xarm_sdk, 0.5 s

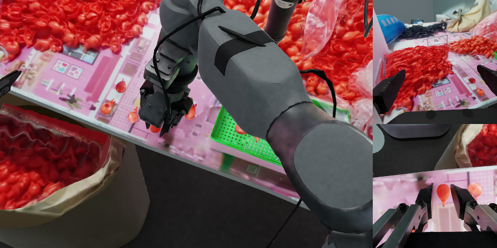R 455 62 16, -30 12 -95, 6 99 11, 28. L 420 320 179, 93 -27 -26, -27 -96 3, 100. Camera 155 -135 959, 33 15 -93, 41 -91 0
right.set_servo_cartesian([454.7, 61.7, 16.4, 173.5, -17.4, 178.7])
right.set_gripper_position(241)
left.set_servo_cartesian([419.6, 319.9, 178.8, 174.5, -74.6, -10.3])
left.set_gripper_position(850)

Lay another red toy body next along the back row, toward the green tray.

right.set_servo_cartesian([467.1, 52.2, 51.2, 175.1, -16.8, 175.1])
right.set_gripper_position(253)
